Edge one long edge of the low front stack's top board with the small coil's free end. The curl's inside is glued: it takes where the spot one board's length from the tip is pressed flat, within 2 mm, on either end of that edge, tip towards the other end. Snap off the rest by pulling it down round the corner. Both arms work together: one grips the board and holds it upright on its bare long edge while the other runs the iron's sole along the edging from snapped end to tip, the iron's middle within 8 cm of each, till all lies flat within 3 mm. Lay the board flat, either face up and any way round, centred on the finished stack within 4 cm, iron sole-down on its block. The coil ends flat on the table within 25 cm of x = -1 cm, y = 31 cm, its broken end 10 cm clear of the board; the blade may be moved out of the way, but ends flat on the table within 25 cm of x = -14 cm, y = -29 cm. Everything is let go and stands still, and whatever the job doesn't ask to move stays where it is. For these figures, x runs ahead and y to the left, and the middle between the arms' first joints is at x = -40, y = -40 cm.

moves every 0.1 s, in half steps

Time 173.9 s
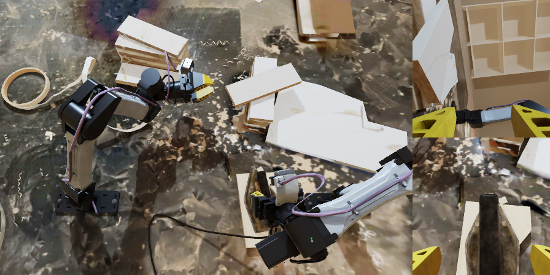C567 R543696296481571568598509519069 L505700381599495510496400494044

R501522480484504499500 L493522500485502510500
R502522482485504496500 L494520499485502510500
R502522482485504496500 L496520501485500510500
R502522482485504496500 L496520501485500510500
R502522482485504496500 L496520501485500510500
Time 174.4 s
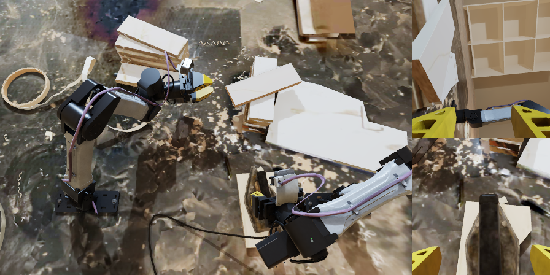C567 R543696296481571568598509518069 L505700381599496509496400495044

R502522482483504497500 L497520500487500509500
R502520482486502498500 L497520500487500509500
R500518483489502498500 L497520500487502509500
R502516486490502497500 L496520498487502509500
R502516489490502497500 L496520498487502509500
R502516489490502497500 L496520501487500509500
R502514489490502497500 L496520501487500509500
R502514489490502497500 L496520501487500509500
R502514489490502497500 L497520500487500509500
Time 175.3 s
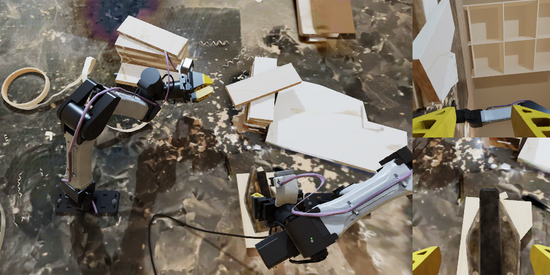C567 R543697295481573566598509518069 L505700381599496509497400495044

R502514489490502497500 L497520500487500509500
R502514489492502499500 L497520500489500508500
R502514489492502499500 L497518500489500508500
R502514489492502499500 L497518500490500507500
R502514489493502497500 L497516500490500507500
R503514490493502497500 L498516501490502507500
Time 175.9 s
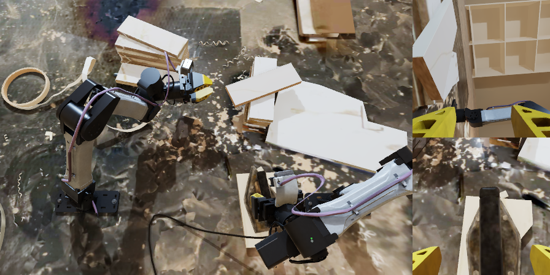C567 R543697295481573566598510517069 L505701381600497509498400496044

done
